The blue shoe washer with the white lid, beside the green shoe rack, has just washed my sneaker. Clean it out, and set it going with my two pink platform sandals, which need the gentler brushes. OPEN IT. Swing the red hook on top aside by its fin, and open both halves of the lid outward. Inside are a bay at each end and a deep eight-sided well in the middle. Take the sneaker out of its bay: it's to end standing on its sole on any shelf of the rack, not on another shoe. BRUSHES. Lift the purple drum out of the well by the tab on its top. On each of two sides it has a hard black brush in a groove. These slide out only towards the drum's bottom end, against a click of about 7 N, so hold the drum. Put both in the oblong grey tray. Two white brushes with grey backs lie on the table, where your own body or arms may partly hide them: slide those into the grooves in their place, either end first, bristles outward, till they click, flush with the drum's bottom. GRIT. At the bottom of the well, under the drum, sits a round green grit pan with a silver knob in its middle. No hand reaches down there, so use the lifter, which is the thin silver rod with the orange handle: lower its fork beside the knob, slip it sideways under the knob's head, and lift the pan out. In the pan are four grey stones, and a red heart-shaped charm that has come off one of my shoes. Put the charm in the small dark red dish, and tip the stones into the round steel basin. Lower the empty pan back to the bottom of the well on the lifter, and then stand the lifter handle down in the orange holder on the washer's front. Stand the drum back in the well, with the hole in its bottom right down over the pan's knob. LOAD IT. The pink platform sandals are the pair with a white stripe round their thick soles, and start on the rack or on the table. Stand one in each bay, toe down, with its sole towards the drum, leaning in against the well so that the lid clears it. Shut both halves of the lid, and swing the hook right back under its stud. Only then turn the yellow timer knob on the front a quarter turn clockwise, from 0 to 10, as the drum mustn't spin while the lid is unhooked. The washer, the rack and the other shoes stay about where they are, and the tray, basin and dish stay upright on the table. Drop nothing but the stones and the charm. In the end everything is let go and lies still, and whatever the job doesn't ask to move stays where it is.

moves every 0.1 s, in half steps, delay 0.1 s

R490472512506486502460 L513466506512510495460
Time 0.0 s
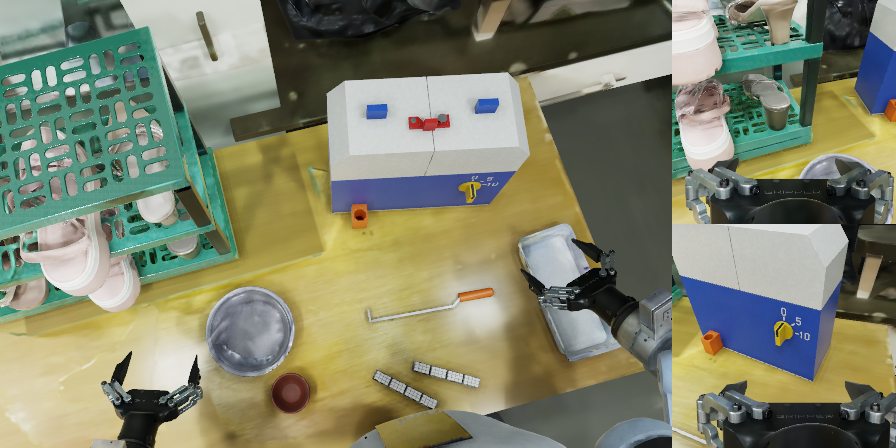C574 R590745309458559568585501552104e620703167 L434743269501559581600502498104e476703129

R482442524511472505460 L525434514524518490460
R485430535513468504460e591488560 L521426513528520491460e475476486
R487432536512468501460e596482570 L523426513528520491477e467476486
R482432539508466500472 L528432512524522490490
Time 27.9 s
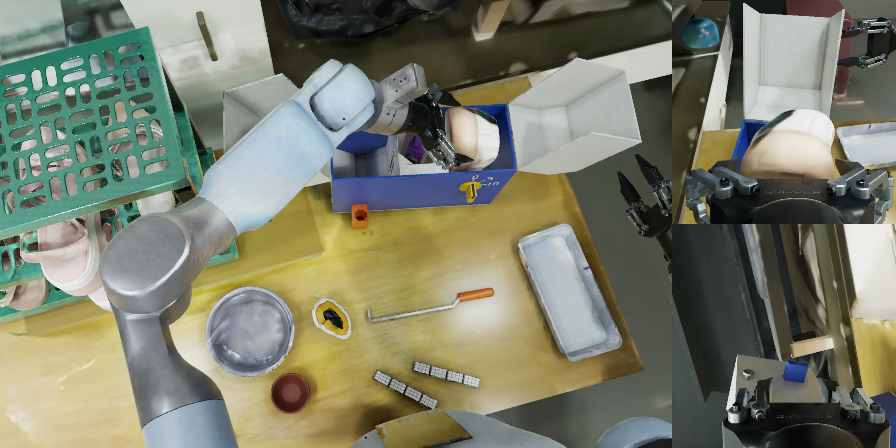C574 R629738346469513594485597482050e645699189 L563736358575565513518499402103e448671281

L510508503
L508508502
L508510502
L507508504
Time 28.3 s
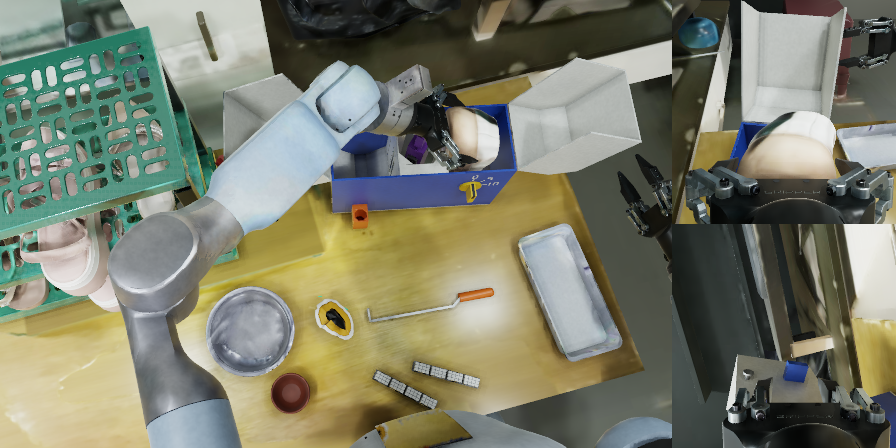C574 R629738346469513594485597482050e645699189 L565737358575565513518499402103e450672282

L503506503
L499504502
L499504502
hold
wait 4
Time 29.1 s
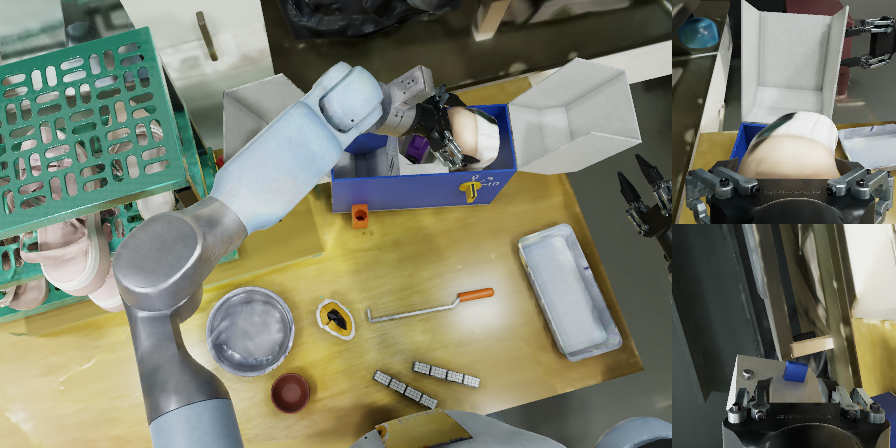C574 R629738346469513594485597482050e645699189 L565738358575565513518499402103e451672282

hold
hold
L500500500500500500460
L500500500500500500460
L498500499500500500460
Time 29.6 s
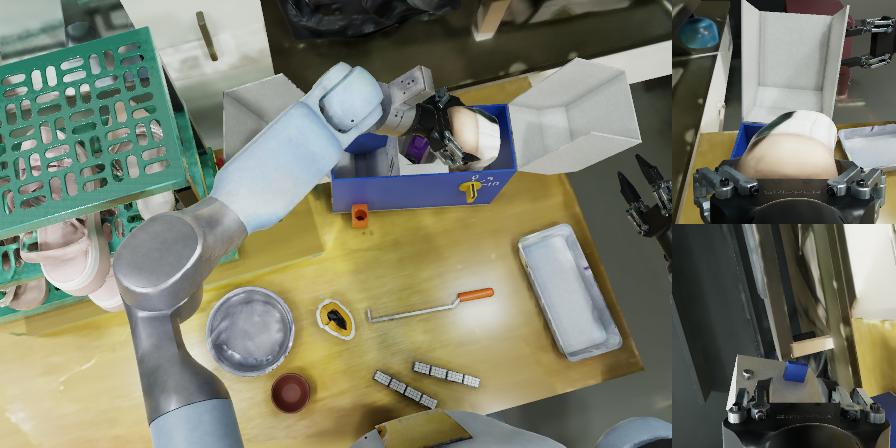C574 R629738346469513594485597482050e645699189 L566738358575564513518499402092e451672282

L498500501500500500460
L498500501500500500460
L498502501500500500460
L491454503
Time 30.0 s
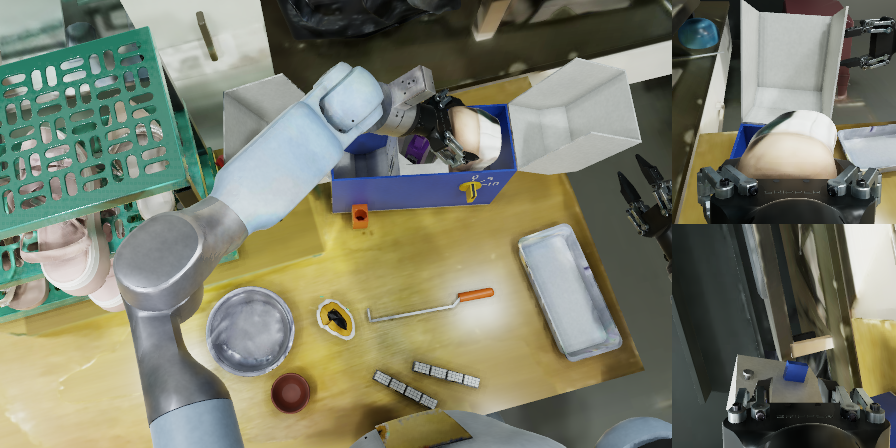C574 R629738346469513594485597482050e645699189 L566738358576564513518499402090e450670282

L482408505
L489368507
L500362508
L510368501
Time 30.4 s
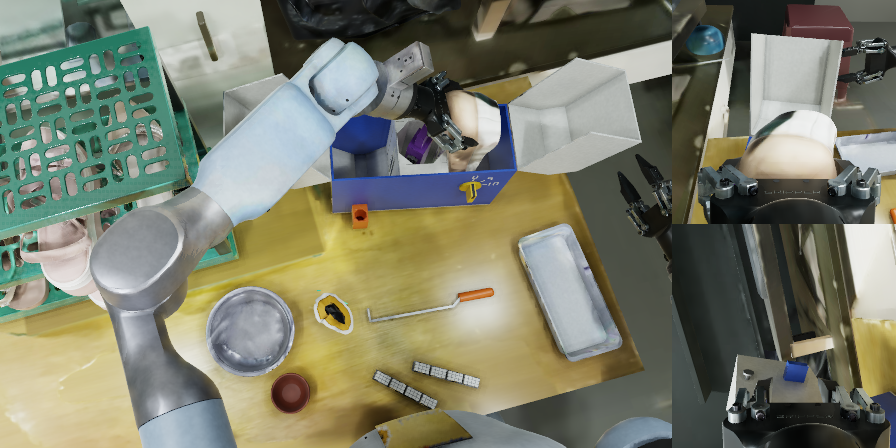C574 R629738346469513594485597482050e645699189 L563719359575565513519498402090e448662282

L512370501e501448502
L512368503
L513368504
L498372501504498495490
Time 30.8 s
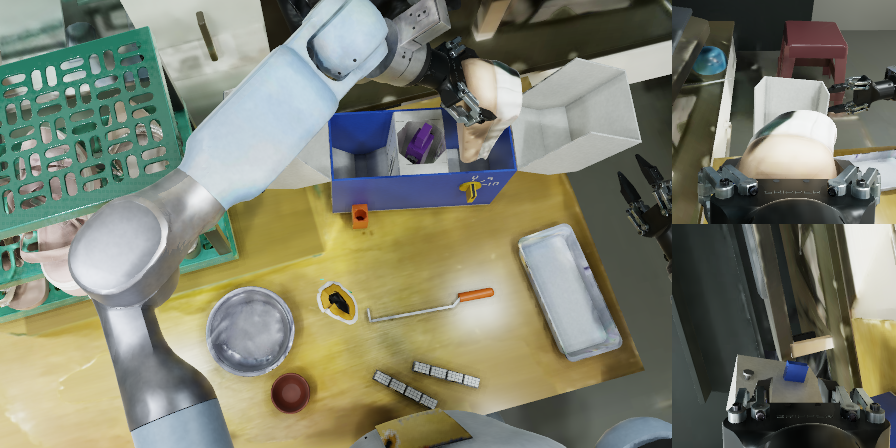C574 R629738346469513594485597482050e645699189 L564696359575565513518498402089e446652282

L482376503504496493490
L444400498505490489490e435460466
L417416492508484486490e403476448
L439458494507488492490
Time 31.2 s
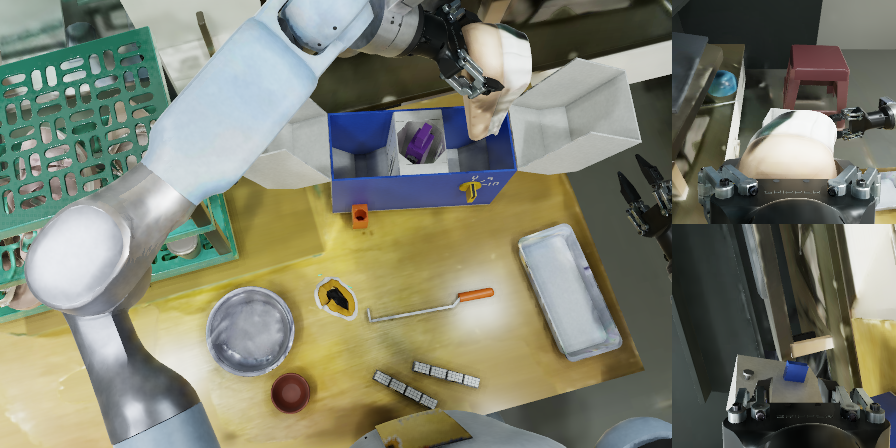C574 R629738346469513594485597482050e645699189 L553676360577560521527500404089e440645279

L488482490
L515492484
L506490493
L503488497
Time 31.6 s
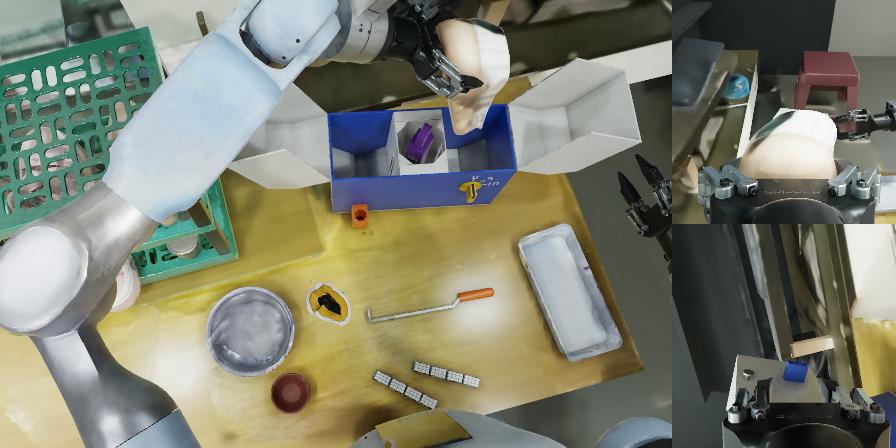C574 R629738346469513594485597482050e645699189 L551675359578559523528500404089e434644275

L502488499
L502488499
L502488499
L502488499
L502488499
L502490499
L501494498
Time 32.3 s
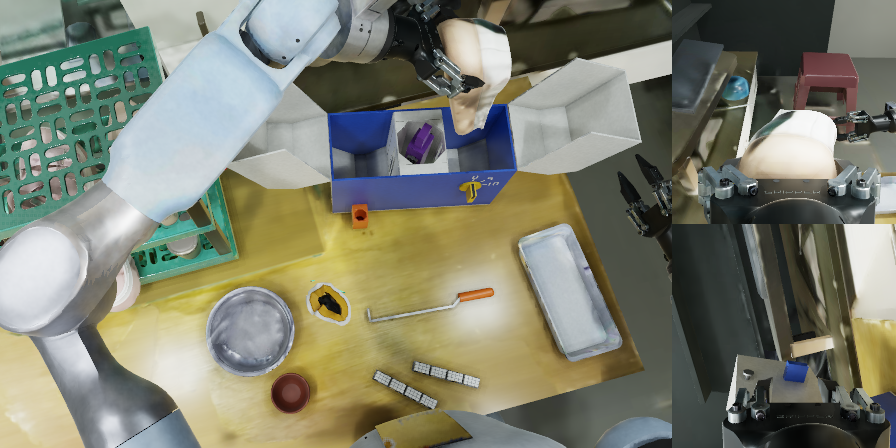C574 R629738346469513594485597482050e645699189 L552674359578558523528500404089e434644275

hold
hold
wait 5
L461474499502492494490
L420450497506484487490
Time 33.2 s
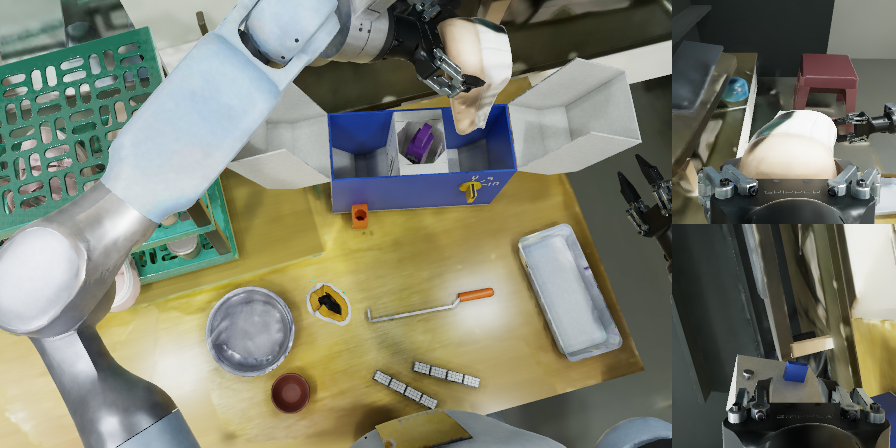C574 R629738346469513594485597482050e645699189 L550672358579557524529500404089e430644273

L409450498508484488490
L432464490505490491490e444484448
L448468487502492492490e455474453
L459482496502492499490
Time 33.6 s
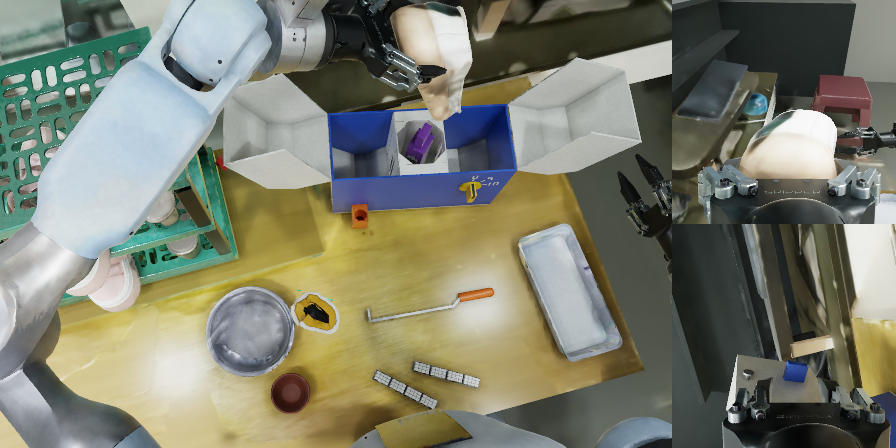C574 R629738346469513594485597482050e645699189 L533662357580549534538501408089e418644263

L457482498503492497490
L450476492504492495490
L434466497504488495490e461476449
L459478496503492497490e477466464
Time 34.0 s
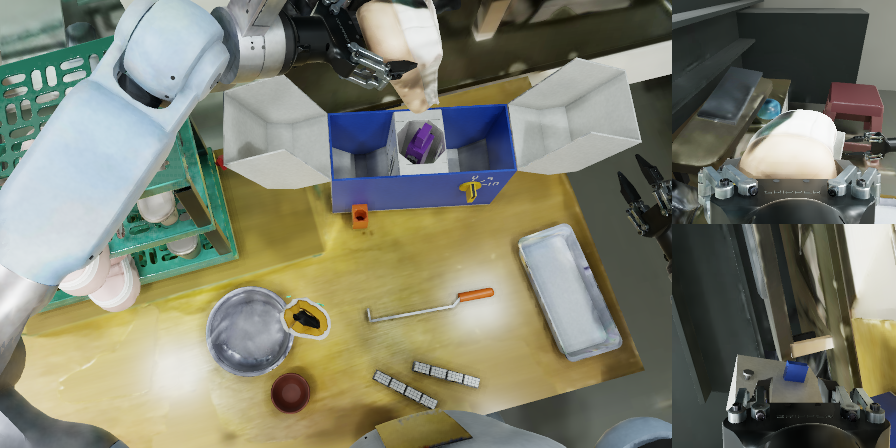C574 R629738346469513594485597482050e645699189 L523657357580545541545501411089e412642255

L459480496504494499490
L446480492502492499490
L430470496504488495490
L457478498503492497490
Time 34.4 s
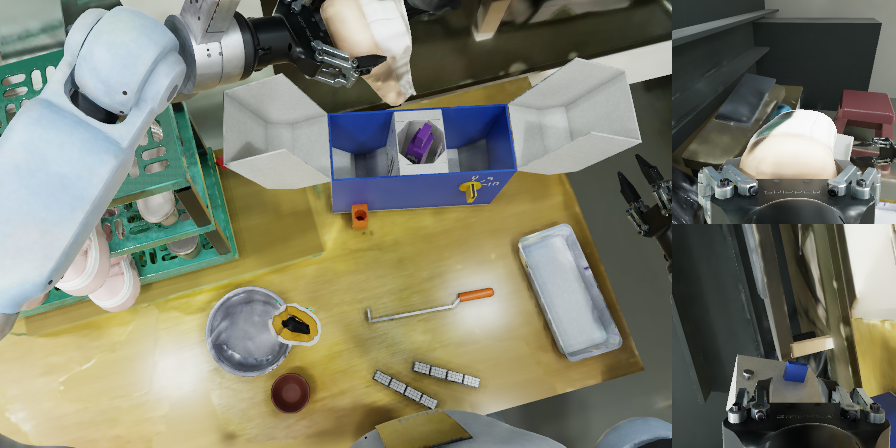C574 R629738346469513594485597482050e645699189 L512652356578542547550503414089e407638247

L460478494502494499490e485480466
L450474493503492497490e481478457
L430468498505488497490
L454484499502492499490
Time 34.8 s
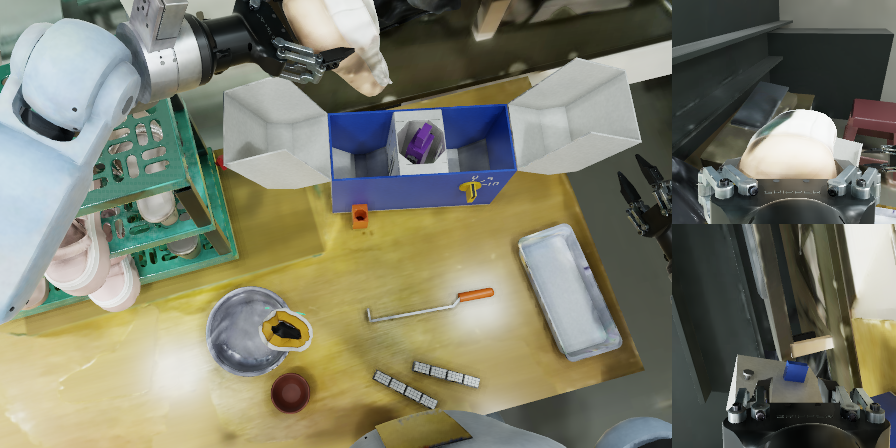C574 R629738346469513594485597482050e645699189 L501646355576539552555504417089e403637239

L457484496501494498490
L446478492503492497490
L430468496506488495490
L457478498503492497490e491486468
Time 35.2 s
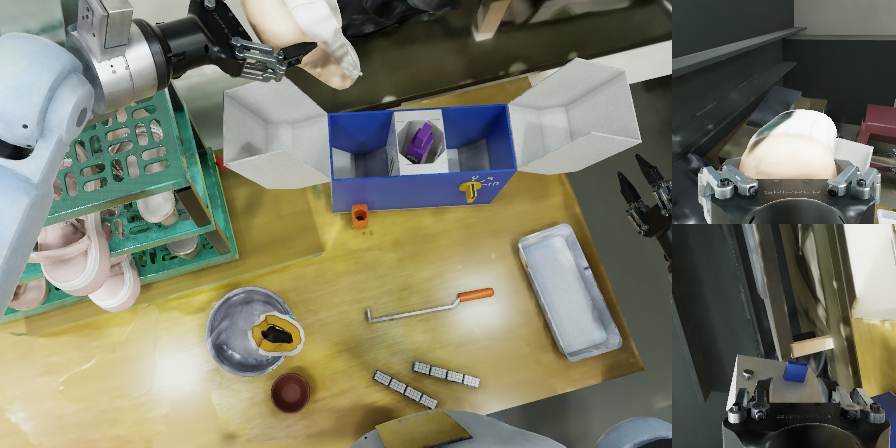C574 R629738346469513594485597482050e645699189 L490641354573536558561504420089e399637232

L459480496502494499490e493486469
L443482494502492499490
L426476495503488497490
L451484498503492497490
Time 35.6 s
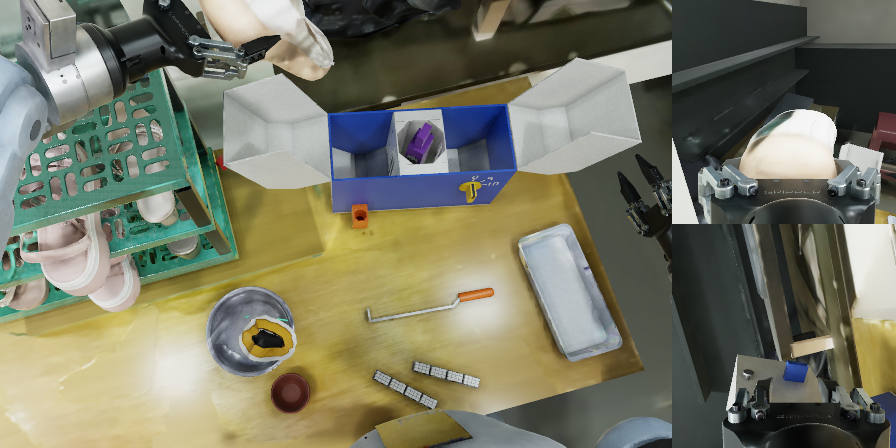C574 R629738346469513594485597482050e645699189 L480637353571533562565504424089e397637225

L453482497505492497490
L441480495505490497490
L428474495505488497490
L455482497502492499490
